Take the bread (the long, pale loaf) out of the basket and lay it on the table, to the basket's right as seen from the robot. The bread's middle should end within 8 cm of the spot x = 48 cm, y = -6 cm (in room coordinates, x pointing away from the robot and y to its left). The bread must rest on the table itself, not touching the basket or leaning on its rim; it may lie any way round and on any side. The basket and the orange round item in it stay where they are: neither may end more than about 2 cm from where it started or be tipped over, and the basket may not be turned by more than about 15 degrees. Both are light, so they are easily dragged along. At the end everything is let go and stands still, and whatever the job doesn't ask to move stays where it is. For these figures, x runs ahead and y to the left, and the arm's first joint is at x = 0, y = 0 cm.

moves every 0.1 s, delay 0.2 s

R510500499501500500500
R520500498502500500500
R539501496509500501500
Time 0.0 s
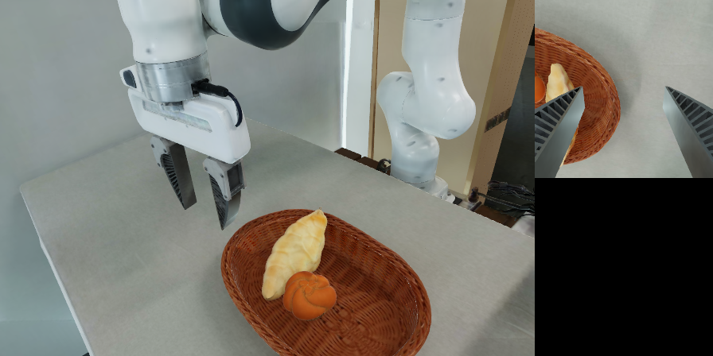C533 R466591361496600501423496563084e566512434

R556500496515500502500
R569501496524499503500
R574501496529499505500
R568504498528499505500
R559506499525500505500
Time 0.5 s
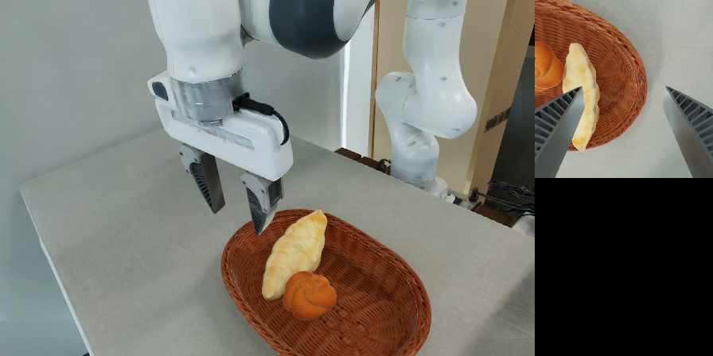C533 R485593359496598521421484559084e568512432

R544511501517501504500
R532514503512502502500
R519514506507502502500
R512512508504502501500
R505507508502502502500
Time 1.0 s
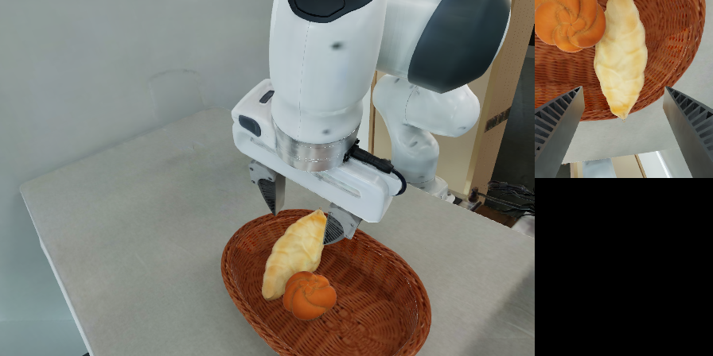C533 R505597357493591542421469553084e570512428

R502503505
R500499503
R500498502
R500498501
R500498501
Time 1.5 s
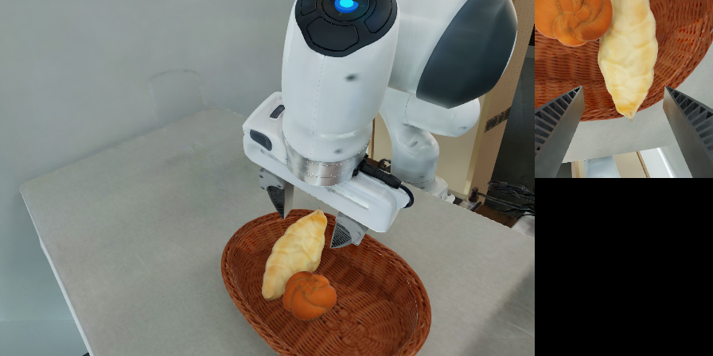C533 R506599359493590543421469553084e570512428

R499498501
R499498501
R499498501
hold
hold
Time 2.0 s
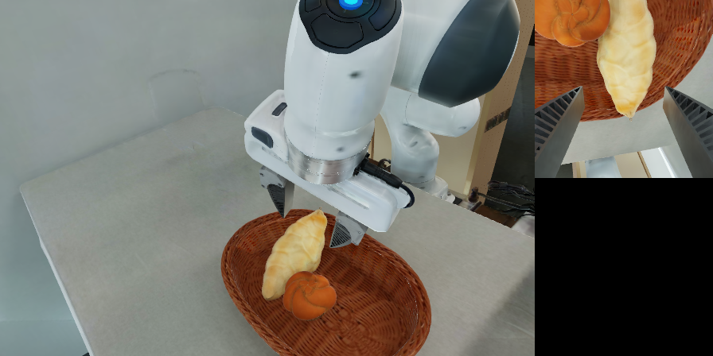C533 R506599359492590543422467554084e571512428

hold
hold
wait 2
R499510505
R498520510
R497529515
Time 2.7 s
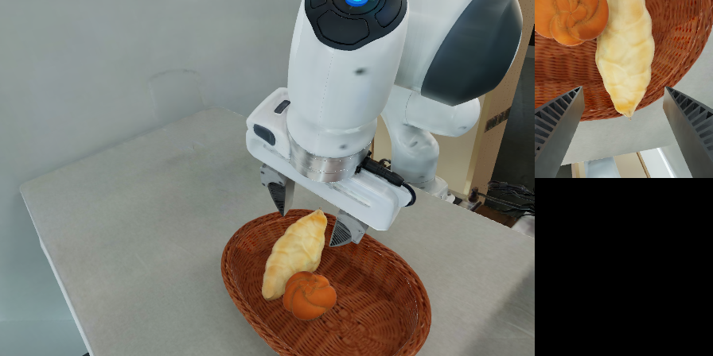C533 R506599359491590543422467554084e572512429

R496534520
R496531520
R496527519
R497520516
R497514513
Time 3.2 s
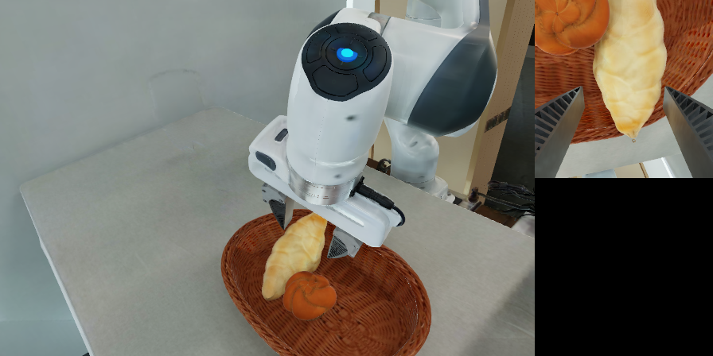C533 R505611364492590543422467553084e572511430

R498507509
R498502506
R498499504
R498498503
R498498502
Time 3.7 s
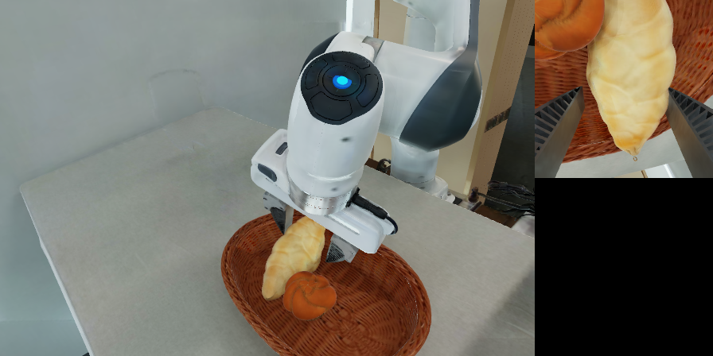C533 R505615366492590543422467553084e573511430

hold
hold
hold
hold
hold
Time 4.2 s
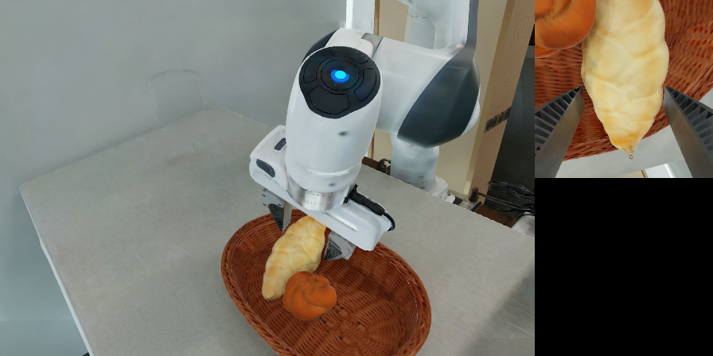C533 R505614367491590543423467554083e573511431

R501501499500499499495
R501500499500499499495
R501500499500499499492
R501500499500499499492
R501500499500499499492
R501500499500499499492
R501499499500500499492
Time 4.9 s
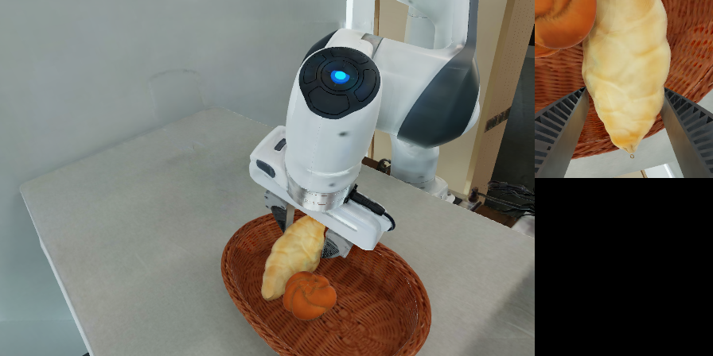C533 R505614367491590543422467553071e573511431

R501499499500500499492
R501491500500500499492
R500483500499500499492
R499469502492501497492
R498455504486501495492
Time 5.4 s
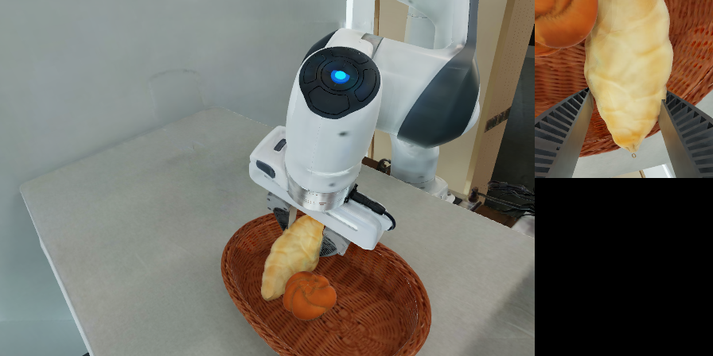C533 R504614367491590543421467552063e575511432

R494448510480501493495
R490447515477501493506
R489459516482500495500
R490474516488500498500
R496490510494500499500
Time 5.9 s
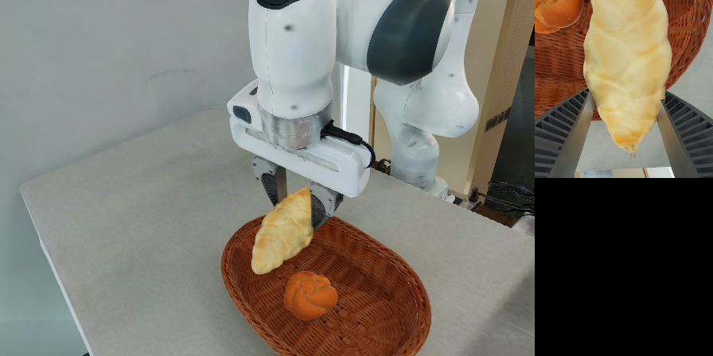C533 R501597370499597523420485558062e582509438

R502501503497500499500
R503505499
R503504498
R502503498
R502502498
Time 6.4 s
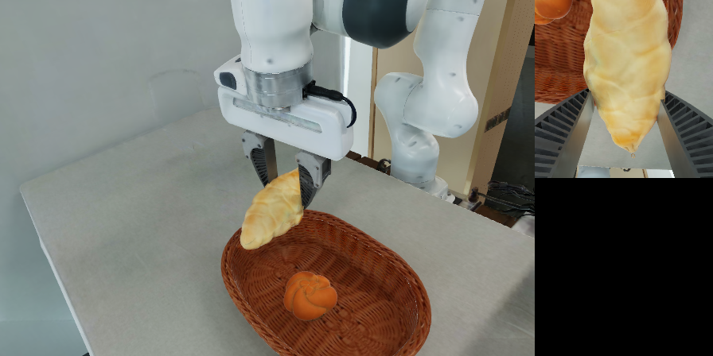C533 R500594372499598519420488559062e586509442

R502501499
hold
hold
hold
hold
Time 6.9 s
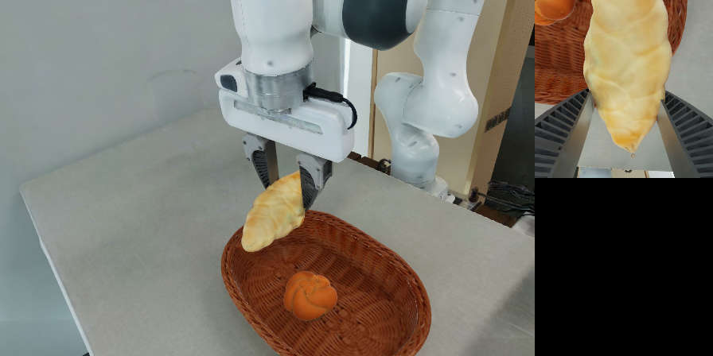C533 R500595372499598518420489559062e586509442

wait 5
R493501508
R486501516499500499500
R472502533494500498500
R461502547490500496500
R454509557485500495500
R451515562482500493500
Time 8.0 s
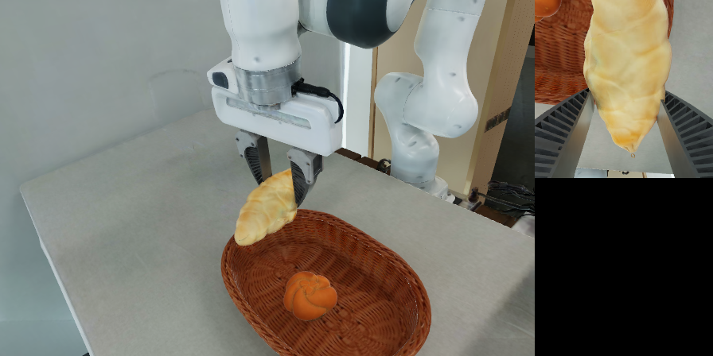C533 R494595379501599513420493559062e586509444

R459530553484500494500
R467542542487500495500
R480551523493499497500
R488555509497499498500
R495551499
